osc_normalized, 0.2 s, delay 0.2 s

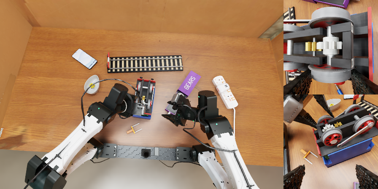R 194 -85 193, 25 80 -54, 90 -40 -18, 64. L 230 69 146, 36 -50 -79, -88 9 -46, 47. Camera 28 31 901, 31 1 -95, 5 -100 1

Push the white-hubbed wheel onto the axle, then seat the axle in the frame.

[0.000, 0.000, 0.000, 0.000, 0.000, 0.000, -0.39, 0.000, -0.001, -0.014, 0.004, -0.040, -0.003, 0.36]
